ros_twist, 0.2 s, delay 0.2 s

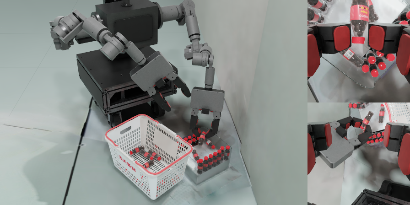R 580 6 405, 13 57 -81, -24 -77 -59, 106. L 598 186 106, 18 -14 -97, -75 -66 -5, 6. Camera 1719 -737 1317, -73 39 -56, 47 88 0

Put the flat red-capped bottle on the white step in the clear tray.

right_twist: {linear: {x: 0.000, y: 0.000, z: 0.000}, angular: {x: 0.00, y: 0.00, z: 0.00}}
right_gripper: {position: 0.106}
left_twist: {linear: {x: 0.010, y: 0.047, z: -0.041}, angular: {x: 0.27, y: -0.08, z: -0.29}}
left_gripper: {position: 0.001}
